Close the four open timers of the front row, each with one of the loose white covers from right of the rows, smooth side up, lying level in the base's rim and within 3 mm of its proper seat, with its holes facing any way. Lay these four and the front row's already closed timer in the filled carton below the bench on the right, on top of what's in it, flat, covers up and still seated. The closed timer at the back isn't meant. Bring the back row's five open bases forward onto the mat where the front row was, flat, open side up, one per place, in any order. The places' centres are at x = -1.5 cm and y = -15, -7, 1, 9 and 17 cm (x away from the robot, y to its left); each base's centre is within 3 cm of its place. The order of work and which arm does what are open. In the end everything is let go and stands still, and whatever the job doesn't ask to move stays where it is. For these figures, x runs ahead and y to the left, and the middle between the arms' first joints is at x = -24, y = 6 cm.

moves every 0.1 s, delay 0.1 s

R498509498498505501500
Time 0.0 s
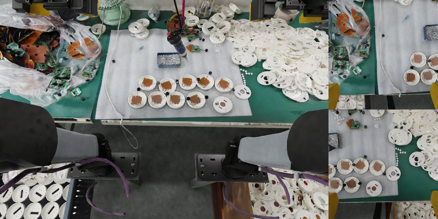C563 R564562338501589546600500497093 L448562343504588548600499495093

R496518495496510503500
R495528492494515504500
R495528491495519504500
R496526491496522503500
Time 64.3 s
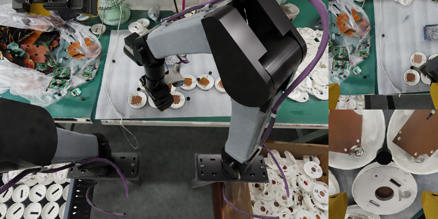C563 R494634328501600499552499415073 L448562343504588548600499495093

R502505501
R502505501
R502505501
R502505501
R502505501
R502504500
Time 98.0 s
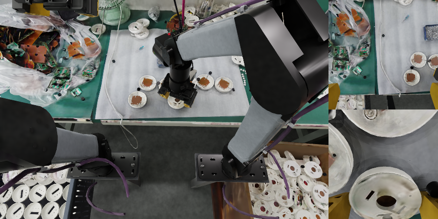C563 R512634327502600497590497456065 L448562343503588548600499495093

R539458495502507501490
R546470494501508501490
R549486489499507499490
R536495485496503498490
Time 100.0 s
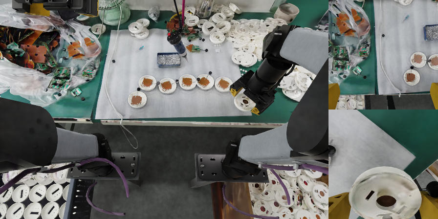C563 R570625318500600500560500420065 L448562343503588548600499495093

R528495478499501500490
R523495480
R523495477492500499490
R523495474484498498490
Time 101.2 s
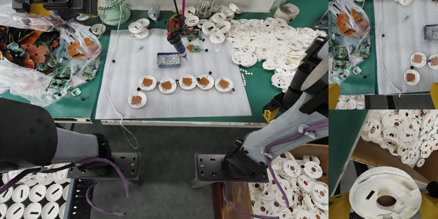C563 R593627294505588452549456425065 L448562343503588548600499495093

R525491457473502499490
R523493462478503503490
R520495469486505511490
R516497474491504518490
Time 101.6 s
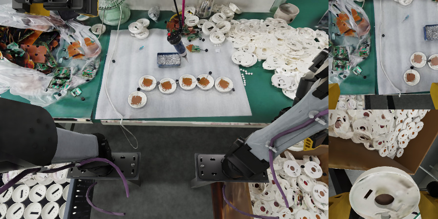C563 R599629284500577436545443431065 L448562343503588548600499495093

R513501478496504522490
R510504480499504525490
R507512484505504517490
R506519488511504509490
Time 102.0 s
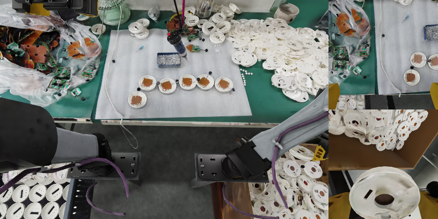C563 R605634278482575436547450428065 L448562343503588548600499495093

R507526494515504502490
R509533498517504498490
R511536502518505495490
R512538504519505493490
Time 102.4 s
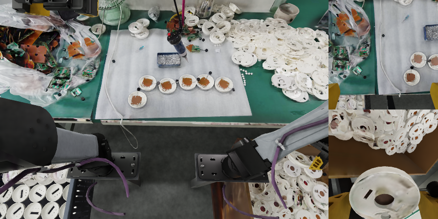C563 R607642275480583449541459418065 L448562343503588548600499495093

R513539504519505493490
R514540505520505492490
R516540505520505492490
R517540506520505491490
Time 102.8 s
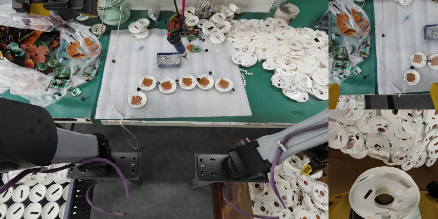C563 R609652275483591463532469410065 L448562343503588548600499495093

R518539507519505491490
R519538507519505490490
R518537507519505490490
R518536507519505489490
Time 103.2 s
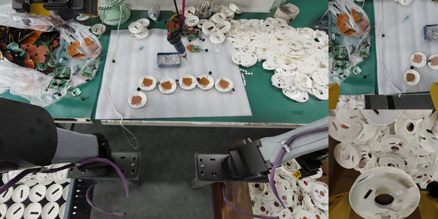C563 R613666275489598481521484404065 L448562343503588548600499495093

R515536507518504490490
R513536507517503490490
R512525507513501492490
R509521506509500493490
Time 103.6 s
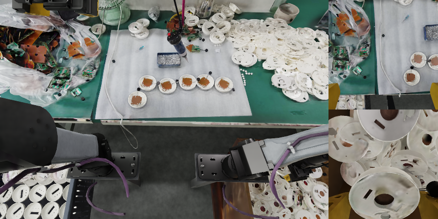C563 R613677275494600494514495401065 L448562343503588548600499495093

R508517506506498494490
R503518504505498496490
R499517502504498498490
R499514502503498498490
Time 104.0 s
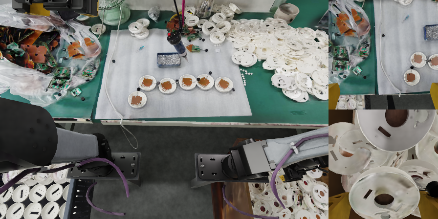C563 R613682276497600497514497401065 L448562343503588548600499495093

R501510501503498498490
R501508501503498498490
R500508501503498498490
R498509501503498499490
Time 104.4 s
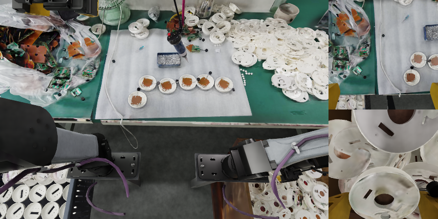C563 R613685276499600497514497401065 L448562343503588548600499495093

R497510501503498500490
R498507501503498500490
R500504501503499499490
R501502501503499499490
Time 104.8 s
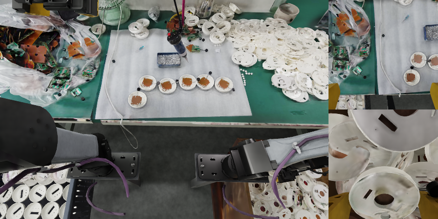C563 R612687276498600497514497401065 L448562343503588548600499495093

R501501501
hold
hold
hold
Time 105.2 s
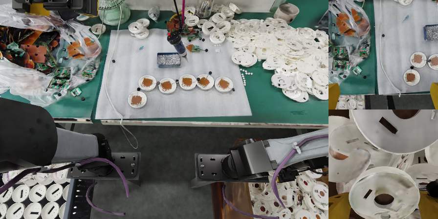C563 R612687276499600498514499401065 L448562343503588548600499495093

hold
hold
hold
hold
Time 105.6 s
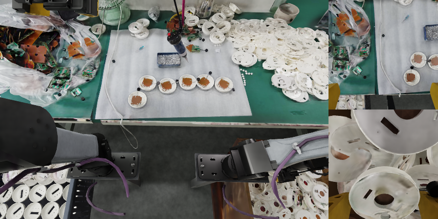C563 R612687277499600500515500401065 L448562343503588548600499495093

hold
R500500499499500500514 L498500500
R500501499499500500512 L495500499500498500500
R500490499499500500510 L489500498500495500500
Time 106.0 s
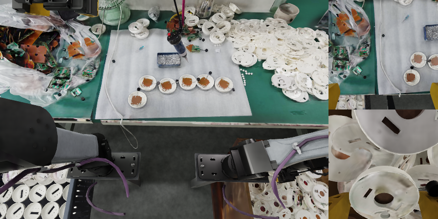C563 R612687277499600500515500401076 L447562343503588548600499495093

R500479499 L483500498500493500500
R500464500 L476500496500490500500
R504450501 L473500495500489500500
R506457501 L479500496500492500500
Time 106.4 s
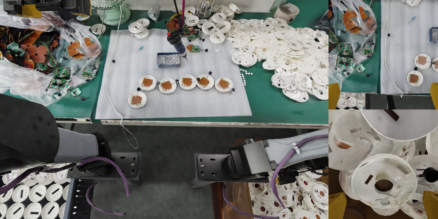C563 R612681277500600500515500401076 L441562342499588548600499504093

R499458501499497501500 L478500494500491500500
R489459501499495504500 L475500493500490500500
R487464501499495504500 L478500494500491500500
R490459502499495503500 L477500492500490500500
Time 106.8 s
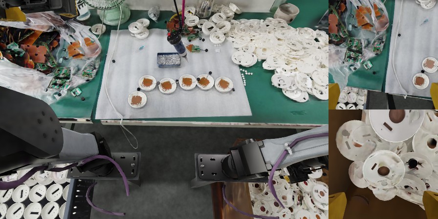C563 R613670277502600500517500401076 L433562340494588547599499515093

R488457502499494503500 L476500491500490500500
R487463502499494504500 L479500492500491500500
R487459504499493503500 L479500491500491500500
R485458504499493504500 L479500490500491500500
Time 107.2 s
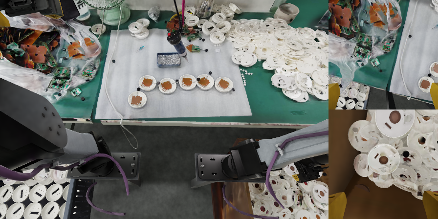C563 R612659277502600500521500402076 L427562337489588546597499525093

R487464504499494504500 L482500491500492500500
R489459504499494502500 L484500492500493500500
R490456505499493502500 L486500492500493500500
R495461505499494501500 L488500493500494500500
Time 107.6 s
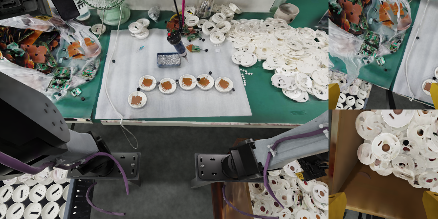C563 R608650278499600500526500403076 L421562335485588545594499533093

R498456505499493500500 L490500495500496500500
R495453504499493501500 L493500496500497500500
R494459504499494501500 L494500497
R494455506499494500500 L496500498
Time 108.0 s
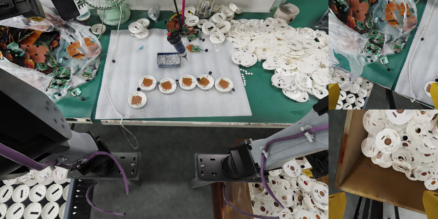C563 R608639279500600500531500405076 L419562333484588545593499537093

R492453507499493501500 L498500499
R493458507499494501500 L498500499
R494457514499494500500
R492458522499494500500
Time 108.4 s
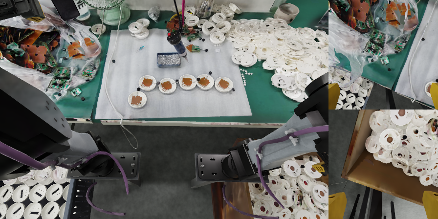C563 R607631281500600500535500406076 L418562333483588545593499537093

R493459525499494500500
R495464531499497498500
R496471535498499497500
R496478533498500498500
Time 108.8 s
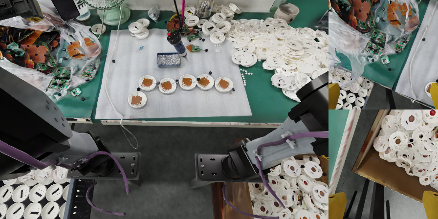C563 R606623292500600500545500411076 L418562333483588545593499538093

R499483534498501497500
R502488535498503497500
R502491537497502497500
R504491540497501496500
